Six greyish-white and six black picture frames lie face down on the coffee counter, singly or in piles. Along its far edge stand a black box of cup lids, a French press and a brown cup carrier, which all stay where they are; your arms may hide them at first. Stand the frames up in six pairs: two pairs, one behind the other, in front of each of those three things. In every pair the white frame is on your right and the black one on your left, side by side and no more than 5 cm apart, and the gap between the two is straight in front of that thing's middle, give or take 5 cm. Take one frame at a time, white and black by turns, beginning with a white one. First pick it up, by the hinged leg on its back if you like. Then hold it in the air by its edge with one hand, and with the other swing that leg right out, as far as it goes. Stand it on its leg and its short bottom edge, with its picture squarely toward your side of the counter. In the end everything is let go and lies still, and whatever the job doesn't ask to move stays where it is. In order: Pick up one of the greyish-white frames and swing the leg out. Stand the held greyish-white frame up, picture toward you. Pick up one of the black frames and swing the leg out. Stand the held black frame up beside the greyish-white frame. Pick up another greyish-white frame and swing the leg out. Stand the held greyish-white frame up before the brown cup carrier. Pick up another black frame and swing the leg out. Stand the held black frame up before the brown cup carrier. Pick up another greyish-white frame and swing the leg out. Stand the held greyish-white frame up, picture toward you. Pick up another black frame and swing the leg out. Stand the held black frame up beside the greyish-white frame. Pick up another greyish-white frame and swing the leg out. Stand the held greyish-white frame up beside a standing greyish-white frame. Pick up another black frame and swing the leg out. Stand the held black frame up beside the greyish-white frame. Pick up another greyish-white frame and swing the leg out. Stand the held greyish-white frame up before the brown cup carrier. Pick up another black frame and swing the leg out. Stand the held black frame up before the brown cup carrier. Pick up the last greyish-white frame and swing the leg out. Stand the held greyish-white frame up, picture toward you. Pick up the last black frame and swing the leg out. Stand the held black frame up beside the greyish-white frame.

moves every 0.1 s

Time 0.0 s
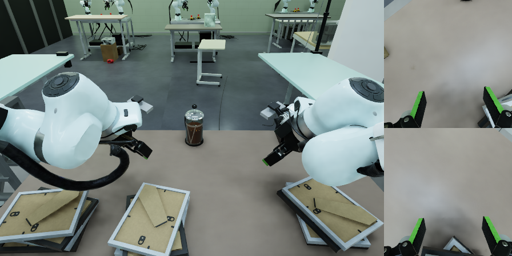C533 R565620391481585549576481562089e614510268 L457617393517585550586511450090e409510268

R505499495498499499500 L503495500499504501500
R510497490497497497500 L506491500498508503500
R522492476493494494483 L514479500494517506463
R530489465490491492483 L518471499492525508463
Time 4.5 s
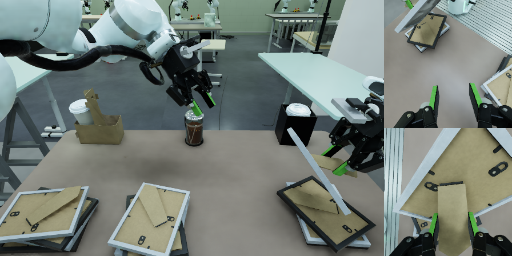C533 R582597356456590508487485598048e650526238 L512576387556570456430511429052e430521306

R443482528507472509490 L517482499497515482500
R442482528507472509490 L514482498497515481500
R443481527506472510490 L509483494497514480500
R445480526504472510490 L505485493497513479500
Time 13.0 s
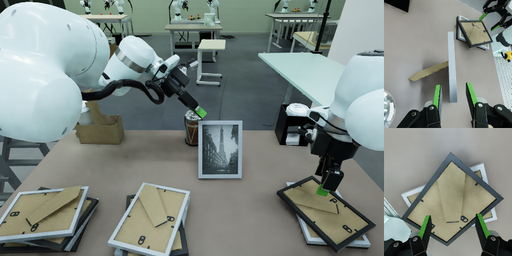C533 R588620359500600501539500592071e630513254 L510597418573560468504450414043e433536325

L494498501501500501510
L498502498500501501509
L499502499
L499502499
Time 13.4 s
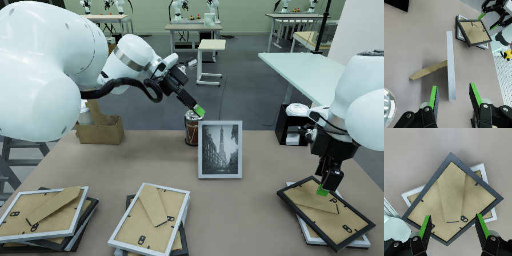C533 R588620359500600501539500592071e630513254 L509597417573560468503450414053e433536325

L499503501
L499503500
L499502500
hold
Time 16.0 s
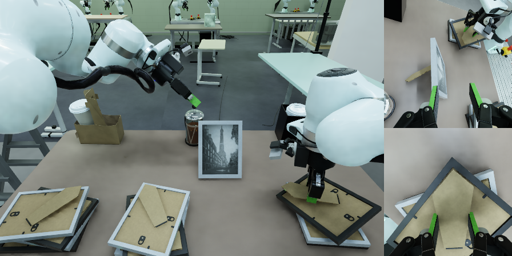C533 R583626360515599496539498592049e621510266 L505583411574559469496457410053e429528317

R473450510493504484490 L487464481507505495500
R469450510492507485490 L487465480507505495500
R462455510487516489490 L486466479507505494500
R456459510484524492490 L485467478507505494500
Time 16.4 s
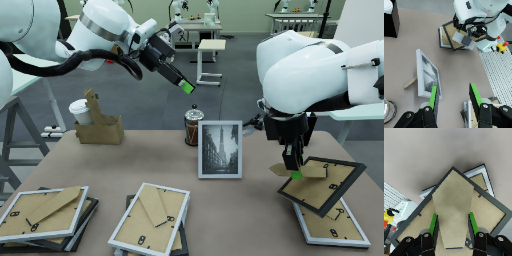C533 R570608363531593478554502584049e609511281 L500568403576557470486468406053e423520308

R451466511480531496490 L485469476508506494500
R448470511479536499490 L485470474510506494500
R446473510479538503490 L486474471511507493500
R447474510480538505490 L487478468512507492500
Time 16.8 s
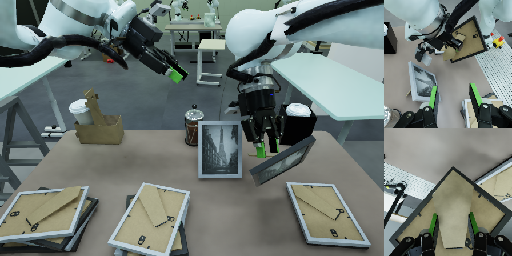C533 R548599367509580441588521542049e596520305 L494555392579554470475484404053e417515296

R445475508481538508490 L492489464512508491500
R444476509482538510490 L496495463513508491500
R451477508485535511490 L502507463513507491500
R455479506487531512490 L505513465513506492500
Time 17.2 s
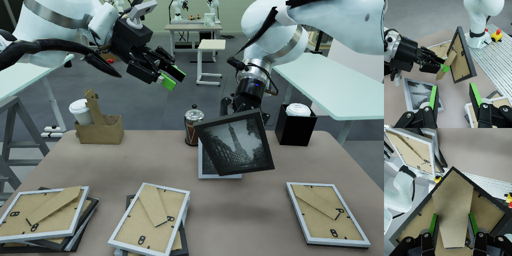C533 R527591371464562430592537485049e596524314 L493554377581550471463506407053e410511282

R468485502492522509490 L506516472509504493500
R480488501496514506490 L507513481506503495500
R491493500499505502490 L504506492504501497500
R496494499 L503502497
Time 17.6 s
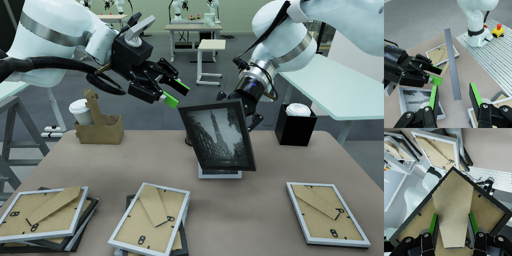C533 R520588372448555435585542468049e598522311 L495559369583548472460516410053e407510275

R499497498 L501498499
R500496499
R500496499
R500496499 L500499502
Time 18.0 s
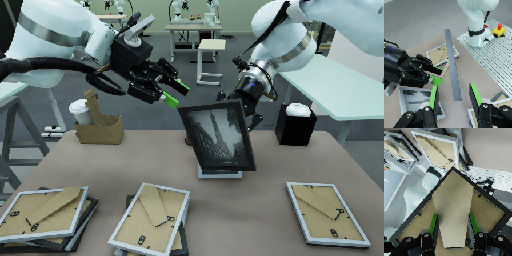C533 R520587372448555434585542468049e598522311 L495559369583548472460516410053e406510274

R500497499 L500499501
L500499501
hold
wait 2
L505502498499500500500
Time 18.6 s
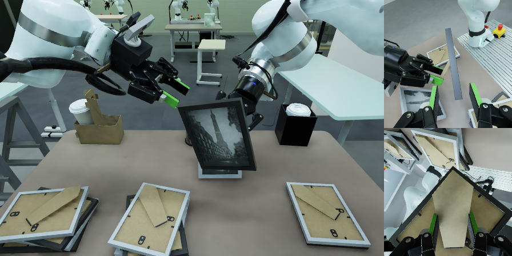C533 R520587372448555434585542468049e598522311 L496559369583548472461516409053e406510274

L509504495497499500500
L518509491495498501500
L523511489495497501500
L522510490496497501500
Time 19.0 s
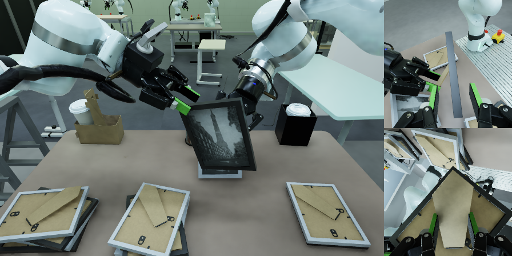C533 R520587372448554434585542468049e598522311 L503562366584547471463510408053e407510274

L517508492497497501500
L507504496499498501460
L504501497500499500460
L500500499500500500460
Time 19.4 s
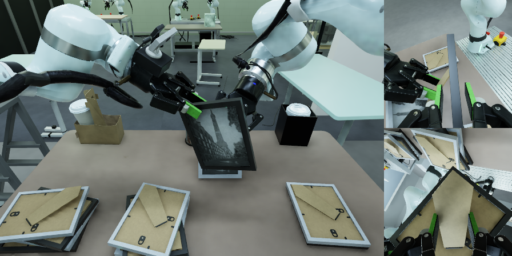C533 R520587372448554434585542468049e598522311 L506564364584547472464508407033e408510274

L500501499500500500462
L500500499500500500472
L500500500500500500483
R501499502503502499490 L500500500500500500486
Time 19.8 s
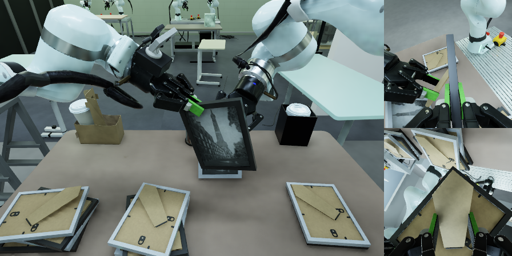C533 R520587372448555435585542468049e599521309 L506564364584547472464508407015e408510274

R502497503506504498490 L500500500500500500486
R505494505514508495490 L500501500500500500486
R506492506518510493490 L500501499
R508490506522513492490
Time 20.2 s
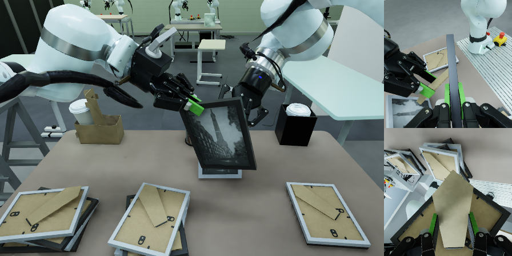C533 R522584374446570454584543467049e603515298 L506564364584546472464508407015e408510274

R507490505523513492490
R506491504521512493490
R505491503518510494490
R502495502511506497490
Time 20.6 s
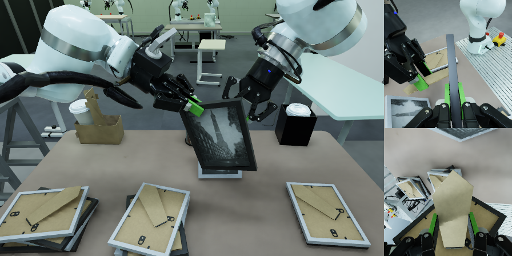C533 R525580376448584483583544466049e611510281 L506564364584546472464508407015e408510274

R501497502507504498490
R499498501503501500490
R499498501
R499498501501500500523
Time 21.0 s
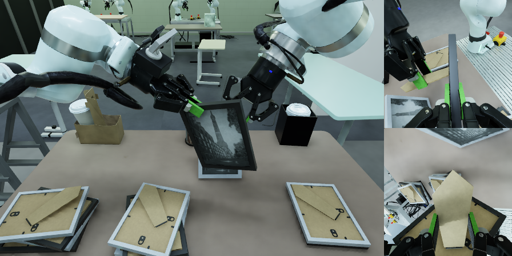C533 R526580376449585488583545466049e612510278 L506564364584547472464508407015e408510274

R500497502500500500523
R505492506500500500523
R510489511500499500516 L499499500
R522493513502496498507 L494502507495498503490
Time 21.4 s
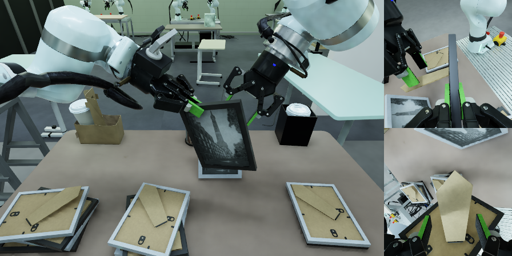C533 R528577379449585488583545467072e612510278 L506565364584547472465506407015e408510275

R528498512504494496500 L489506513490496507490
R537515501508489493500 L478514526484493512490
R542527492511484492500 L471518533479490516490
R547541483511481490500 L464525542479489516490
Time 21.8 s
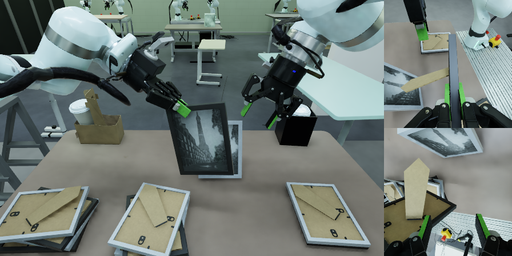C533 R544583378459591490591540488072e615510274 L496572375578554470479477405015e412511284

R548544482512480489500 L463527545481490515490
R550546482511478488500 L467532548485492512490
R551544482511478489500 L470534549488494510490
R553543483509478489500 L476536550492495507490
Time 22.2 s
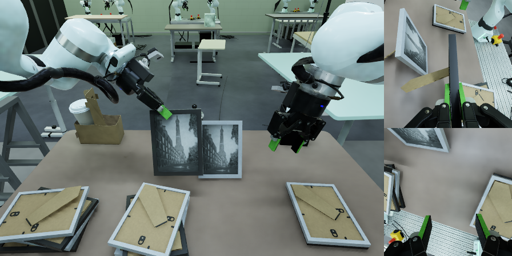C533 R564602370477597494594524523072e620510265 L483586395573560467496456410015e418517302

R553542484508478488500 L478537550494497505490
R552542485507478488500 L484533541496498503490
R551540487506479488500 L489530534497499501490
R542533489504483491500 L495520520
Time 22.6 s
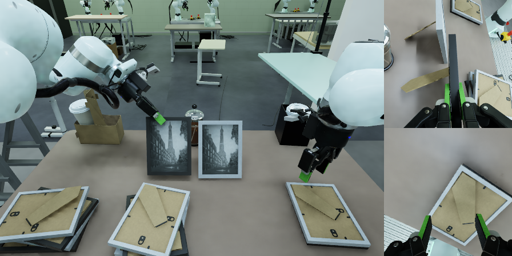C533 R585618364495600498585506552072e623511258 L476601411571562466501451413015e422527319

R532525492503486493500 L498514511
R516513497502492496500 L499505503
R509506499501496498500
R502501501
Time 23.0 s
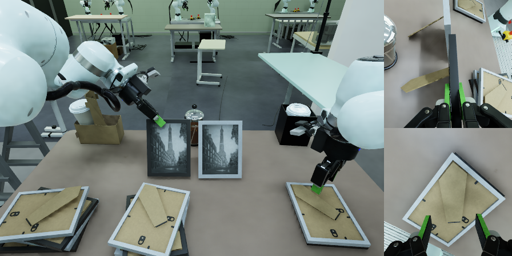C533 R592623362500600500580500561072e624512256 L476604413571562466501451413015e422529322

hold
hold
hold
hold
hold
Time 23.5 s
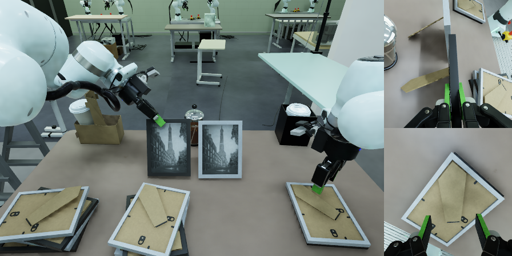C533 R592624362500600500579500561072e624512256 L476604413571562466501451413015e422529322

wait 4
L501502500499499500490
L501504500
L502507500498498501490
L502509500498498501490
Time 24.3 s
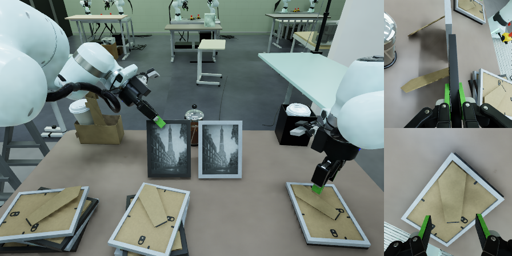C533 R592624362500600500579500561072e624512257 L476605413571561466502449414015e422530322

L503508500498498501490
L502507500
L501506501500499501528
L501506500500499501528
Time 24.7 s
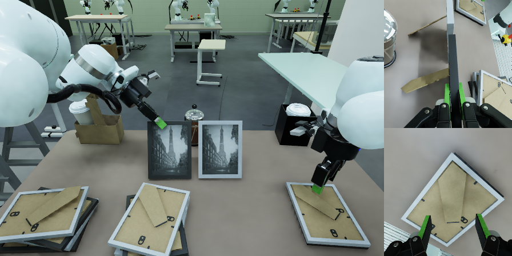C533 R592624362500600500579500561072e624512257 L477606413572561466504448415020e423530322

L498503502500499501528
L496499502500500501518
L486490507500500500507
L479485509
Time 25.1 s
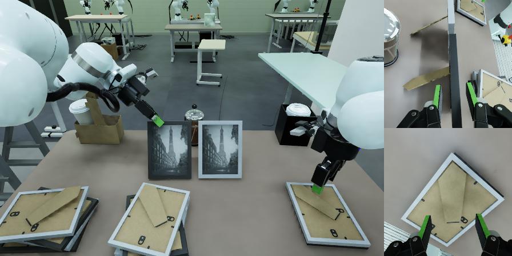C533 R592624362500600500579500561072e624512257 L474603414572561467504448415042e422530322

L475482510499499502500
L478483507498498504500
L489490502497498505510
L494494498497497505510
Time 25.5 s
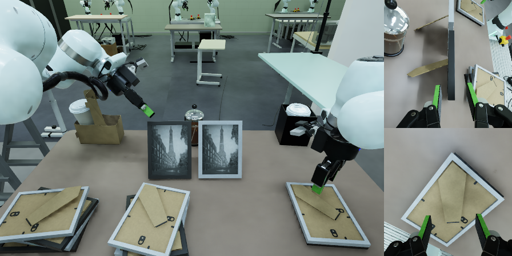C533 R592624362500600500579500561072e624512257 L466596416571562467509446416048e419530323

L498500497498498504509
L499502498
L499504499
L499504501
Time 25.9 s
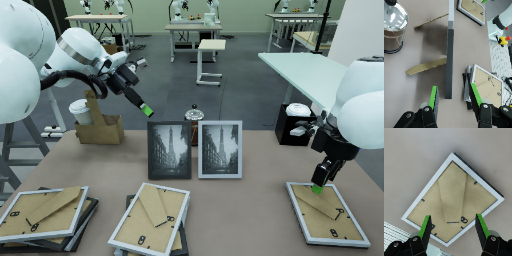C533 R592624362500600500579500561072e624512257 L466596416570563467511445417053e419529322

L499503501
L500502500
hold
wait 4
R500505500 L500496499500499501500
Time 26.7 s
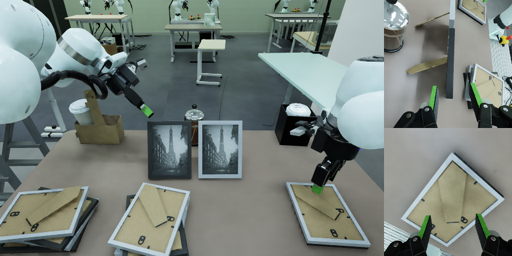C533 R592624362500600500579500561072e623511257 L466597416569564467512445417053e420529321

R500511500500501499500 L500492498499498502500
R499525500 L499479494498496504500
R499533500 L499470491497494505500
R499534500500501499500 L499461488496493506500
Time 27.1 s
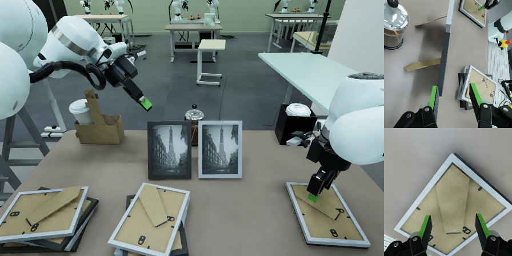C533 R592634362501600499580499560072e621511263 L466587414568567470520444420053e419525317

R500529501 L499459487495492507500
R500517501 L500459487495491508500
R500509500 L500458487495490508500
L501458486495490508500
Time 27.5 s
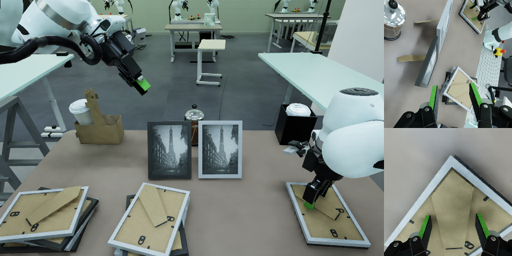C533 R592641362502600499580499560072e619510268 L466570409564572474537441428053e417520308

L501460486494490508500
R500500499500500500460 L503460485494489508500
R500500499500500500460 L503460485495489509500
R500500499500500500460 L504460484495488509500
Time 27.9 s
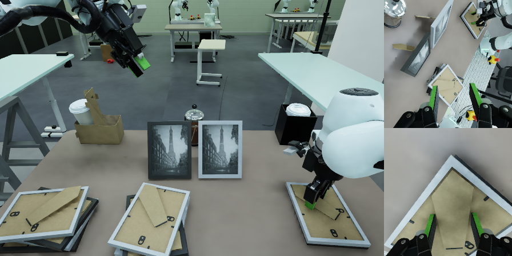C533 R592641362502600499580499560054e619510268 L467553403559578478555442440053e416516301

R500500500500500500460 L504461483495487509500
R500498500499500499460 L507463483495486509500
R500496500498500499460 L507463481495485510500
R497485503495500496460 L510465480495483510500
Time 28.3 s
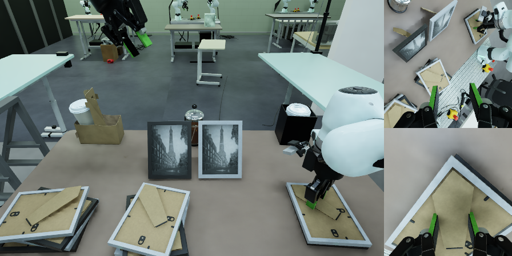C533 R592640362503600498580499560049e618510269 L470538396552584484574447459053e415514295

R495476507493500494490 L511467480495482510500
R489462514489500491490 L514472478495481510500
R486456518487501489490 L516475478496480510500
R479452520486504488490 L519483477496478510500
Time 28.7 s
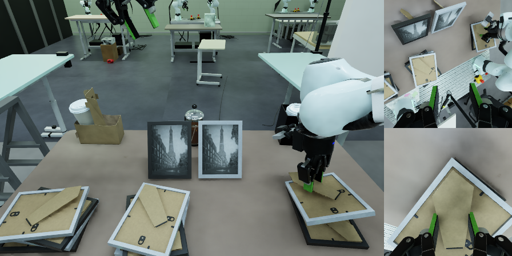C533 R587625367515597483581498559049e614510276 L476526387543590492589456486053e415512289

R474453519486507489490 L521487477497477510500
R466460511486517492490 L523496476497477509500
R460465506486526493490 L525501477498477508500
R453472499485533495490 L525510478499478507500
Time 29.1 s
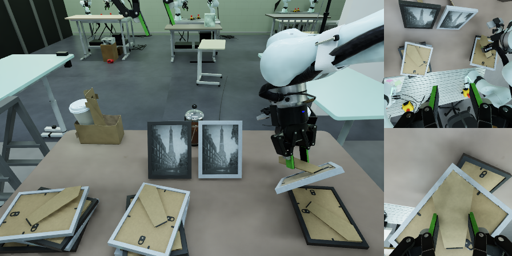C533 R573610370517590459594497533049e605513293 L485525378532595501593468519053e414511282

R449475496485538497490 L526515479500478507500
R447475494485540500490 L527522480500479506500
R449474494485540502490 L527524482501480505500
R449470494486539504490 L525528484501482504500
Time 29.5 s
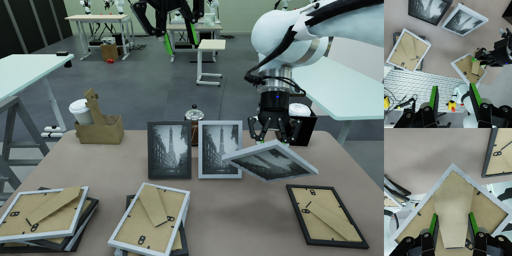C533 R551600368487578439597497476049e602517303 L497533370523597509586476546053e413510276

R449469494487538506490 L525530485502483504500
R453467494489535507490 L524531486502484504500
R457468493491532507490 L523532487502485503500
R470475495495523505490 L518527489502488502500
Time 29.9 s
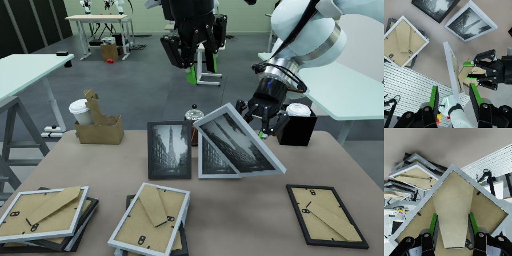C533 R533588366451566443575498433049e605515298 L507546365515598515575479563053e414510273

R479482496497515504490 L514522492502490501500
R490492498498507502490 L508511495501494501500
R495497499499502502490 L504505497500497500500
hold
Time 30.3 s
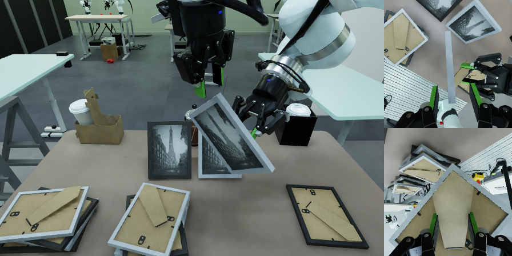C533 R529585365444563447568498426049e607513293 L510551363513598517570479568053e414510272

R499498501
R499498501
R499498501
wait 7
L500506501
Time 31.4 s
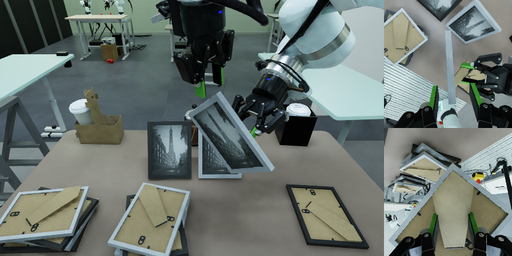C533 R529584365444563447568499427049e607513293 L510551363513598517570479569053e414510272

L500511501
L501521503501500500500
L501525503
L501524503502500500500
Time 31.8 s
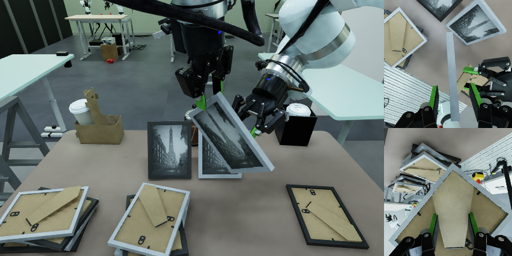C533 R529584365444563447568499427049e607513293 L511560364513598517570478568053e414510271

L500518503
L500507502501500500460
L499502501500500500460
L500499501500500500460
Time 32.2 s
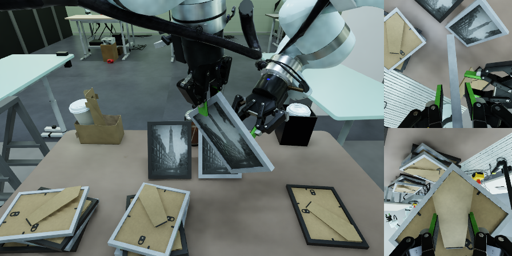C533 R529584365444563447568499427049e607513293 L511563365514597518569477568033e413510271

L500500500500500500462
L500500500500500500472
L500500500500500500483
R502498501504501496490 L500500500500500500486
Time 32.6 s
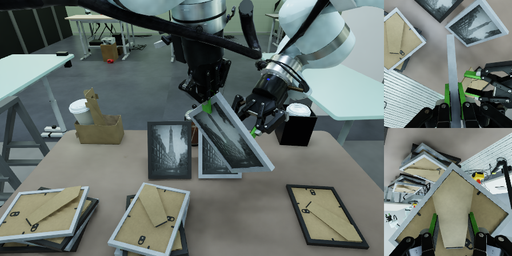C533 R529584365444564447568499427049e607513293 L511563365514597518569477568015e413510271

R503496502507501493490 L500500500500500500486
R505492504513501486490 L500500500500500500486
R506490505516501483490
R506488505520501479490
